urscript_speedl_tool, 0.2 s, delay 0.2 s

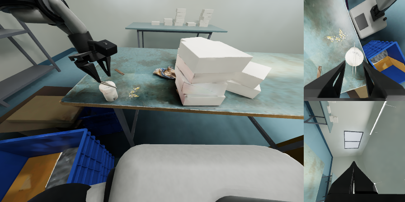R 508 -169 525, 45 -23 87, -16 -97 -17, 0. L -181 192 306, 20 97 -10, -44 0 -90, 45. Base. Camera 304, 1 73 69, 100 -2 0

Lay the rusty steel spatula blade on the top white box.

speedl(in_tool([0.000, 0.000, 0.000, 0.00, 0.00, 0.00]), a=5) # right
rq_move(255) # right
speedl(in_tool([0.003, -0.001, -0.007, 0.00, 0.00, 0.00]), a=5) # left
rq_move(125) # left
set_base([0.000, 0.000, 0.00])
